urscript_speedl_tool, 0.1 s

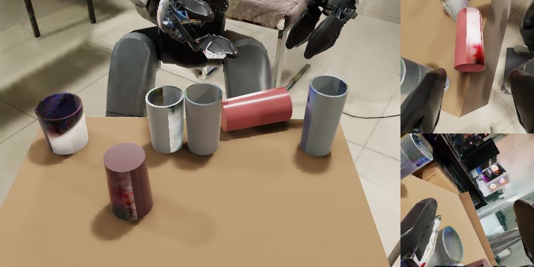R 24 291 543, 60 -8 -79, -45 -85 -26, 71. L 158 336 603, -61 69 -40, -23 33 92, 62. Camera 374, 0 66 76, 100 1 0

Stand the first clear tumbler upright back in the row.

speedl(in_tool([0.012, 0.018, -0.001, 0.11, 0.17, -0.64]), a=5) # right
rq_move(11) # right
speedl(in_tool([-0.003, 0.014, 0.066, 0.00, -0.30, -0.02]), a=5) # left
rq_move(45) # left
